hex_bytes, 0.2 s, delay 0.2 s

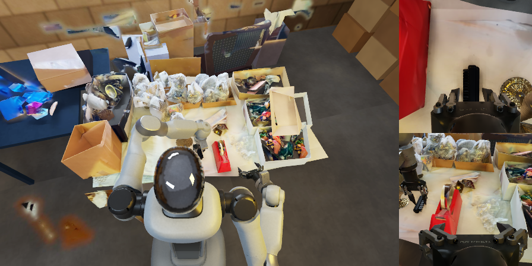R 299 1189 506, -22 58 78, 96 -2 29, 102. L 30 1353 663, -1 100 0, -96 -1 -28, 46. Camera 1368, 2 86 52, 100 -2 0

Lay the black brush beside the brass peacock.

80080080080080080000080F8047AC8008008007D0
